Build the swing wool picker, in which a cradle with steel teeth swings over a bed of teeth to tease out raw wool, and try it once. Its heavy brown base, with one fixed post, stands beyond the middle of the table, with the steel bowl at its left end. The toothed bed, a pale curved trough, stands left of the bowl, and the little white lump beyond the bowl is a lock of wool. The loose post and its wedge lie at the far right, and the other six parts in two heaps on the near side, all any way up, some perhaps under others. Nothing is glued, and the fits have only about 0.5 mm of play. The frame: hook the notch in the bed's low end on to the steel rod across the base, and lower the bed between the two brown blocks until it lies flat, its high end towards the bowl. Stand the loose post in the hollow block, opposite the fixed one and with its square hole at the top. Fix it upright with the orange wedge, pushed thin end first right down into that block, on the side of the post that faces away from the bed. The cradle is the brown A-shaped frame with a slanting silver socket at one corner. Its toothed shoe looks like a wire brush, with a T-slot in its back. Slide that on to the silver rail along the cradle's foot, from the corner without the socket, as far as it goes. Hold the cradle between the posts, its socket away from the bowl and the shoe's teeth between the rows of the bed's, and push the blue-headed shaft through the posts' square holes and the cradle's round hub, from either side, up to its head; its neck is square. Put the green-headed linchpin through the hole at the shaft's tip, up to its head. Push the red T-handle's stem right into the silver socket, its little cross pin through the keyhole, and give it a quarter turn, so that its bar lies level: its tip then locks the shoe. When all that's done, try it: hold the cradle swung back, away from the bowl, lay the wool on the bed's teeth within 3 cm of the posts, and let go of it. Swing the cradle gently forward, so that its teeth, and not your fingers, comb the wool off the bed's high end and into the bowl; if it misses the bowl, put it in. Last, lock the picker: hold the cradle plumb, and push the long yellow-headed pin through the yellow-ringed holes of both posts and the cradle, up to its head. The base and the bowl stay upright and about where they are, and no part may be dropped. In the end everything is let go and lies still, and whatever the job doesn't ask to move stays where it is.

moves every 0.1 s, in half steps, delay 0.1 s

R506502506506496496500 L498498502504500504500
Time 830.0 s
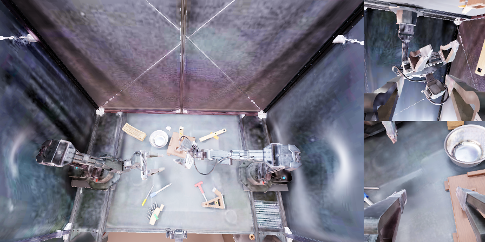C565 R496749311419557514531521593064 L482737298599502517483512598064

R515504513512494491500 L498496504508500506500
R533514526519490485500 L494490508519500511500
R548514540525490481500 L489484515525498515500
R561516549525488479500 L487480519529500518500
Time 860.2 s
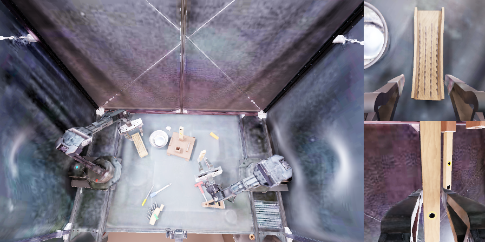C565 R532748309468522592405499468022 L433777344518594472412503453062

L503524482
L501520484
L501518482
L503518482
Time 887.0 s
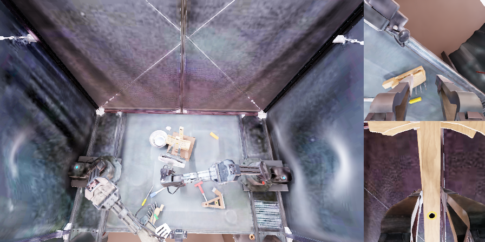C565 R498748327526522594404495528022 L473763213483598511423494436033

R508560502495500488490
R508568504495500486490
R500500500500500500490
R500500500
R502508502
R502510502
R500500502500500494490
R498490502498500492490
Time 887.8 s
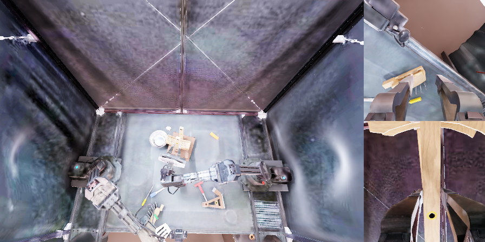C565 R498748327526522594404496528022 L473763213483598511423494436033

R492490506495500482490
R488496507493500472490
R490504509492500470490
R488514509494500468490
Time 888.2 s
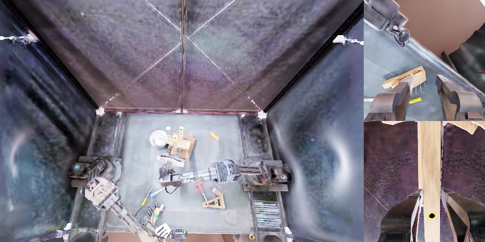C565 R497745328528524593404508527022 L473763213483598511423494436033

R486516507494500466490
R490514509495500472490
R494516506497500482490
R498514504500500492490
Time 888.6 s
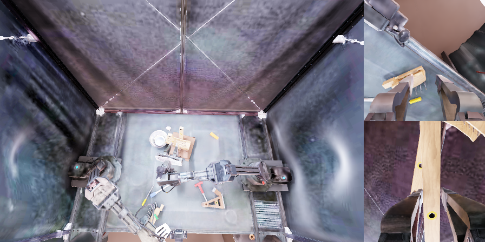C565 R495745328530523592406522525022 L473763213483598511423494436033

R500518504502502494490
R500518504502502494490
R500518502502500494490
R500512502
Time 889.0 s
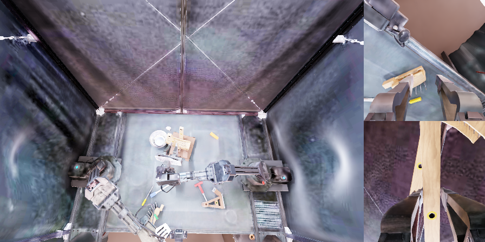C565 R495746328531522592406524526022 L473763213483598511423494436033

R500508502
R502508502
R502506500
R502504500
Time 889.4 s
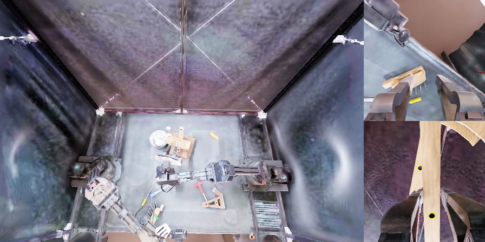C565 R495746329532522592407524526022 L473763213483598511423494436033

hold
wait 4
R500504500500502502490
R498510500500504502490
R498516500
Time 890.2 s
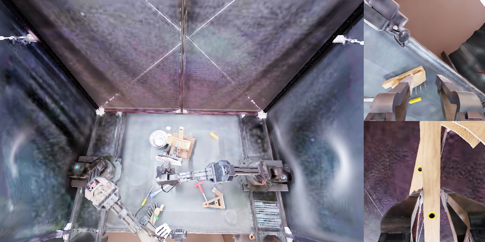C565 R495748329532521592407525526022 L473763213483598511423494436033

R498514500500504504490
R498508498
hold
R496502500
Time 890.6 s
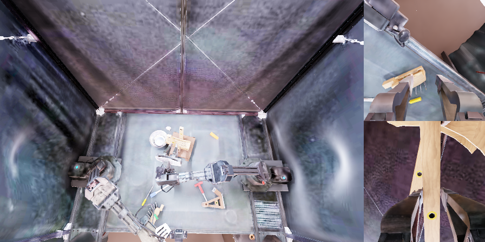C565 R495749329533521592407525528022 L473763213483598511423494436033

R494502502
R490502503
R490502505
R496502500502500508490
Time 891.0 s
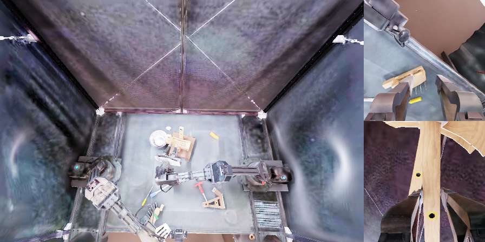C565 R494750329534521592407525528022 L473763213483598511423494436033

R502500496503498516490
R508502494505498522490
R510504495503498524490
R506504494501498518490
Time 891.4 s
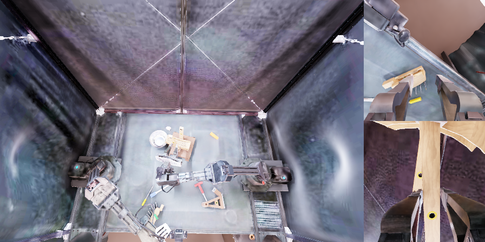C565 R496750328532521592406515529022 L473763213483598511423494436033

R506506496501498516490
R510506495501498518490
R508508496501498516490
R508508496501500516490
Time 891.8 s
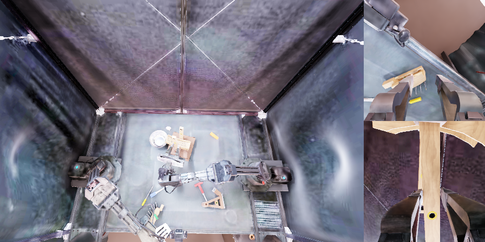C565 R498750328529521593404506529022 L473763213483598511423494436033

R510508493501500518490
R508514496499500512490
R504520500496500504490
R502522500
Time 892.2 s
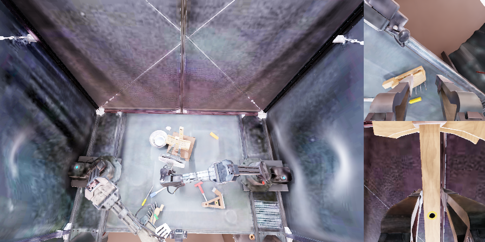C565 R499751327528522593404500529022 L473763213483598511423494436033

R502520502
R502518500
R502518500
R504520500
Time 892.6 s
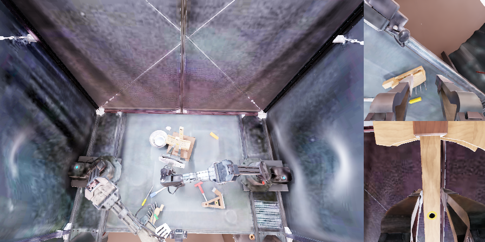C565 R499753328528523593404499529022 L473763213483598511423494436033

R504524502
R504522502
R502522500
R502522498
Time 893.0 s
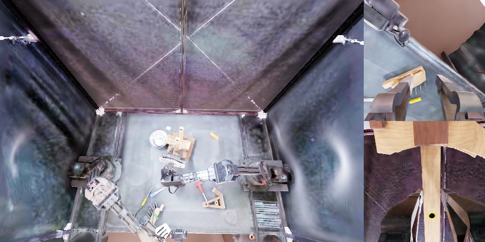C565 R499756328528523593404499529022 L473763213483598511423494436033

R502520500
R502520500
R502522500
R502520498
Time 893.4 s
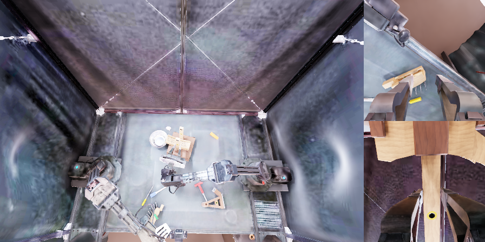C565 R499758328528523593404499529022 L473763213483598511423494436033

R504518498
R502516498
R502514496
R502514498
R502516498
R502514498
R502514498
R502514498
R502512498
R502514498
R502514500
R502514498
R502514498
R502514498
R502514500
R502514500
R502512498
R500514498
R502514498498500498524
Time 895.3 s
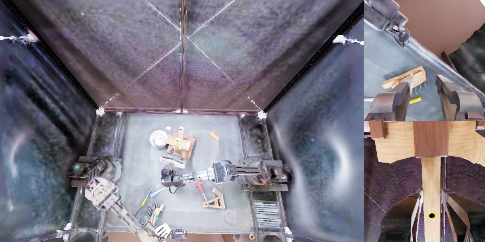C565 R499758328528523593404499529025 L473763213483598511423494436033

R502512500498500498524
R502508498498500498517
hold
hold
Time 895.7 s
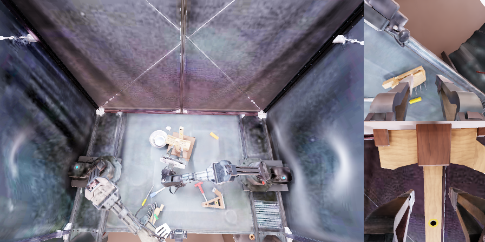C565 R500760328528524593404501529044 L473763213483598511423494436033

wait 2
R493492480
R488488461
R491480438500502500500
R494474420498504502500
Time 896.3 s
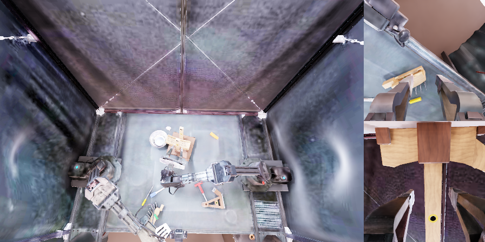C565 R499759325530523593405501530044 L473763213483598511423494436033

R524468431496512506500 L501502512500502500500
R549466447497518510500 L503506524
R554462469497518512500 L503506528
R563458477497522514500 L506502546
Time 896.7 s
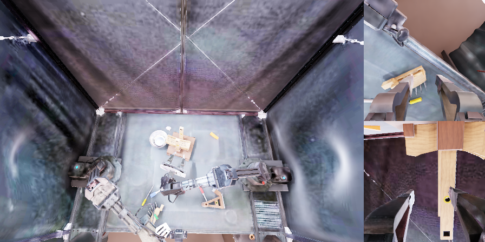C565 R507755315538526589408497540044 L473766215482598512422494437033

R569458476495526514500 L507502562
R573460474495526512500 L510502570
R577462476495530514500 L507502562
R581466482495532514500 L503502552502500496500
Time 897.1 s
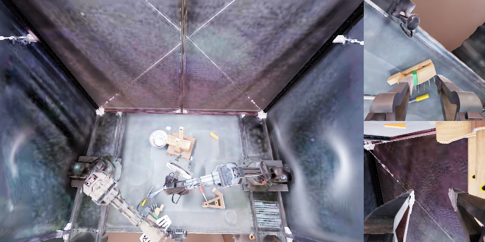C565 R518751312549530582416492553044 L473767224482598512423494437033

R565472487495528512500 L502498538
R566476495493530514500 L499506524
R572478502493538516500 L499516518
R577480508493542518500 L497528514
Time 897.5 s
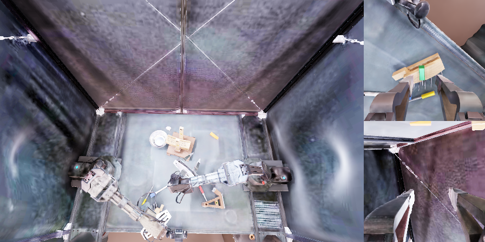C565 R529747310560537571428487568044 L473770228484598513422495437033

R573486514491544519500 L497534514
R567494520491544519500 L497532512
R563500523491544519500 L499530514
R558506527491544519500 L499526512
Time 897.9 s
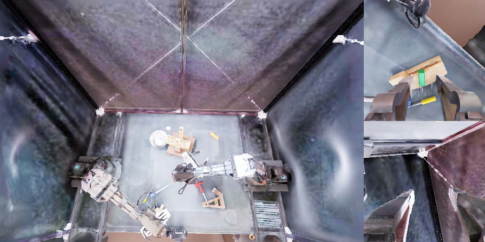C565 R542747313572546552450483585044 L472774228485598512422496438033

R554508529493544518500 L499524512
R550512533493544520500 L499520514
R546514536493544520500 L499514512
R542518538491544520500 L501510512
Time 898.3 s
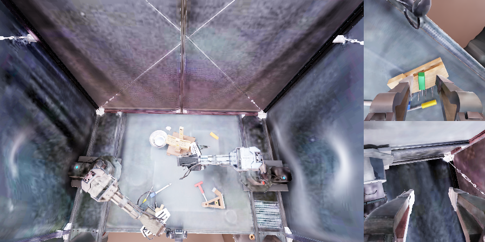C565 R551749319577556531475482595044 L472776228485598512422496438033

R540520540491544519500 L501510510
R534526546493544520500 L501510510
R531528550493544518500 L501510510
R523534555493542518500 L500506508
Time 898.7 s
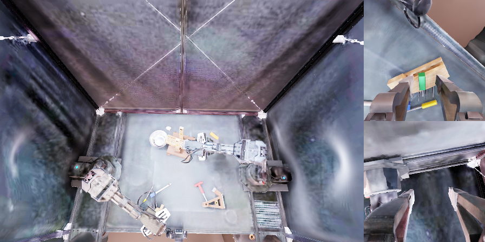C565 R557754327575566508503484599044 L472777229485598512422496437033

R515540561493544520500 L498504506
R507544566493542518500
R500550568493540516500
R493540556497530514500
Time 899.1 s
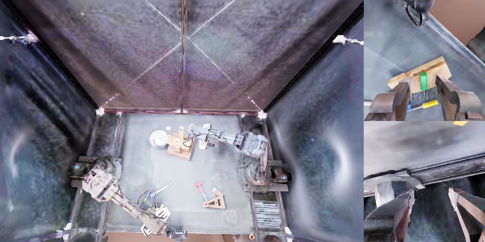C565 R560761337567573488528490595044 L472777230484598513422496437033

R487540557497526514500
R481544559497526514500
R481546565497528514500
R481544563497528512500
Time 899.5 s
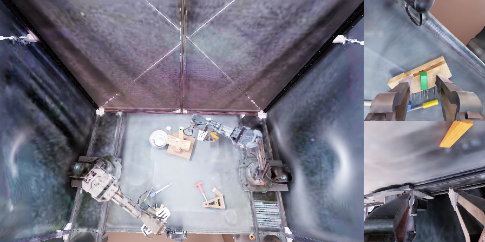C565 R558768347559577476543494590044 L472777230484598513422496437033

R481538555497524512500
R480532545499518510500
R482526537498514508500
R486522531500512506500
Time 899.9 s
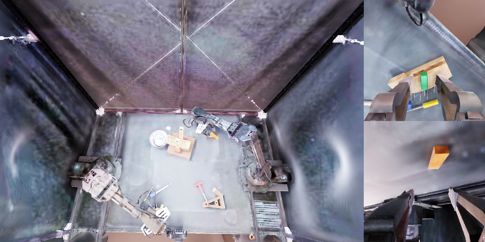C565 R556774355553579469553498585044 L472777230484598513422496437033

R487514525500510506500
R489512523500508506500
R491510519498508506500
R493510518498506504500
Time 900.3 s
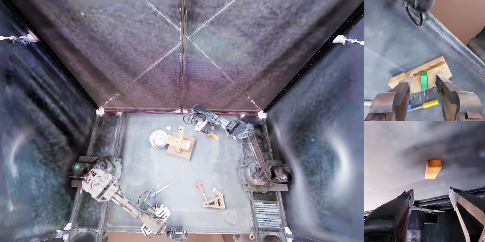C565 R555776358550580466557499582044 L472777230484598513422496437033

R491510519500506504500
R491508517498506504500
R491506517500506504500
R495502512500504504500
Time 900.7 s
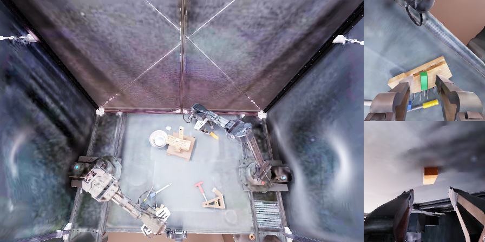C565 R554778360548580465559500581044 L472777230484598513422496437033

R496500508
R496500504
R494500506
R494498504
R496498504
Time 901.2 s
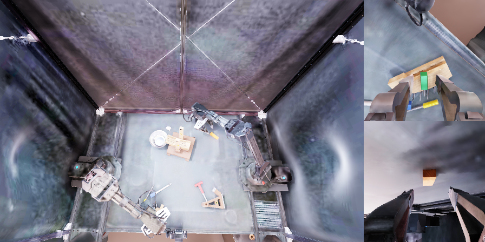C565 R554778361548580465559500580044 L472777230484598513422496437033

hold
hold
hold
hold
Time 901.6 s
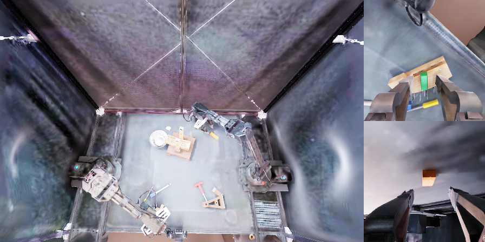C565 R554778361547581464560501580044 L472777230484598513422496437033

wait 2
L500500500500498502467
L502500500500498502467
L500500498500500502480
L502500498500500500490
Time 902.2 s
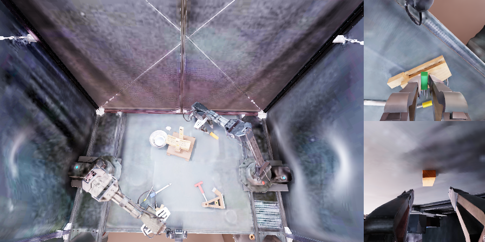C565 R554778361547581464560501580044 L471777230484598513422495437010

L502500498500500500490
L502500498498500500490
R508508496 L498480500
R514516491502502500500 L496460498500502498490
R519522487 L474446507500512496490
R521520483502502500500 L453440515500520494491
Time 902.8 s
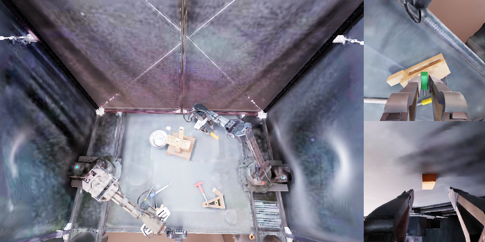C565 R555782360547581464560501580044 L471774231483598513422495438010

R517514485 L429458522500528494491
R513510487 L415480523502532496491
R511506489 L413492525502532496491
R512502491 L415506526502530496491
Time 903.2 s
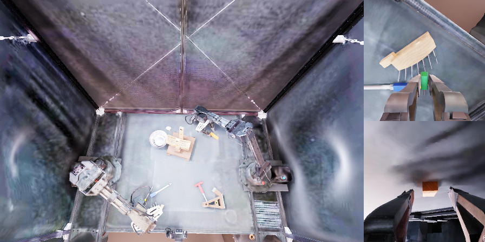C565 R557785359546581464560500580044 L459769235487598516413497451010

R512500491 L417518528502530496491
R510500493 L417528528504530498491
R508498494 L443520519502522498491
R506494496 L449526519502518498491
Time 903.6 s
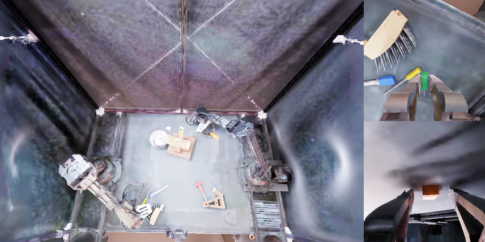C565 R558786358546581465560500580044 L447773239491598518406498465010

R506494496 L453532521502518498491
R506494496 L453536519502518498491
R506494496 L467524512502514498491
R504494496 L479526511502508500491
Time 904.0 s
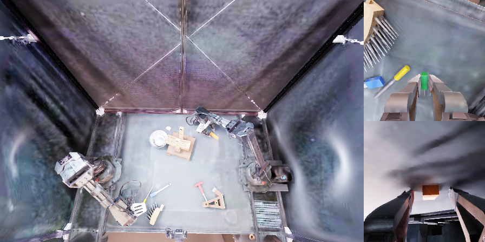C565 R559786358546581465561500580044 L441777241494598519404500472010

R502494498 L484528509502506500490
R502496498 L486530507
L484530505
L484528507
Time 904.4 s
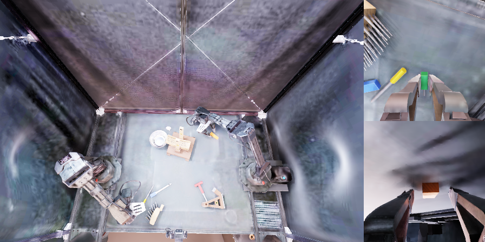C565 R559786358546581465561500580044 L440781242496598518404501474010

L486526507504504502490
L488528507
L488528507
L488524507
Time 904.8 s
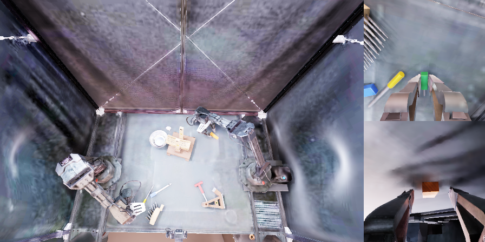C565 R559786358546581465561500580044 L440784242496598519403501474010

L488518507
L488514507
L488512507
L488510507
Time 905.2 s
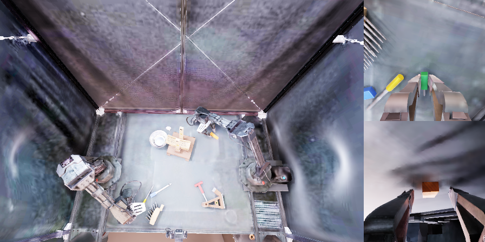C565 R559786358546581465561500580044 L440785242496598519403501474010

L486510507
L488510507
L492508504
L494504504
hold
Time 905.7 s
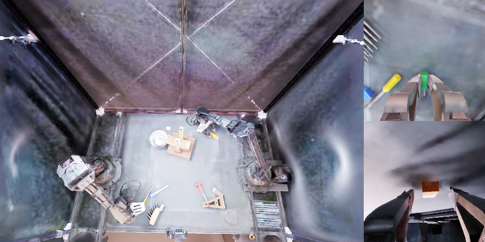C565 R559786358546581465561500580044 L438786243495598520403500475010

hold
hold
hold
R500500500500500500465 L500500500500500500514
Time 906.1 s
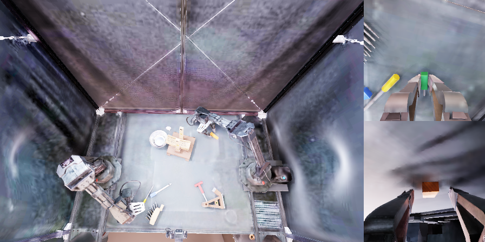C565 R559786358546581465561500580044 L438786243495598520403500475010

R500500500500500498465 L500500500500500500512
R500502500500500500477 L500500500500500500509
R498500500500500500491
R498500500500500500491
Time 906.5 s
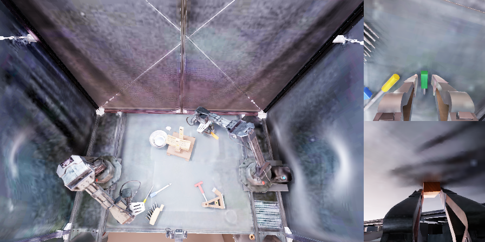C565 R559786358546581465561500579019 L438786243495598520403500475020

R500500500500500500491
R498482496 L500482498
R496464492 L500464498
R487452475508506504490 L500446494494506500500
R482450457516510507490 L505434486490508499500
R473458437521514511490 L503450482484514499500
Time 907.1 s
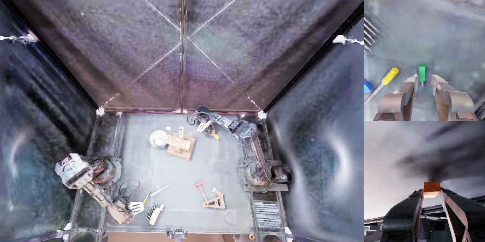C565 R558778353543584468565496576019 L437779243494598519402498479020

R468466428525516513490 L499470478480520499500
R475478439519512511490 L501482478480516497500
R473478439521512511490 L497488480478518499500
R471478435525518513490 L493488478476524499500
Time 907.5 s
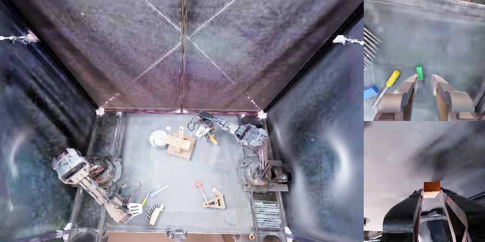C565 R554774344536590475572491569019 L436777239495599510401497490020

R473482447521512511490 L495490484480518499500
R467482448523512511490 L497490482478518499500
R467480444527518513490 L495490478474524499500
R457474440531520514490 L495488476470528502515
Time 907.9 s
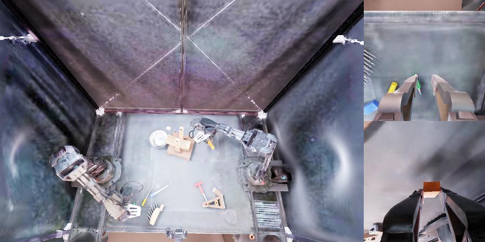C565 R549769335527595486580486558019 L433776236495600498400495506020

R453474440531520514490 L495488474468528500515
R453476446533520514490 L495488474470528500509
R453478452533520516490 L493488472470528500500
R452480456533520516490 L495488472470526502500
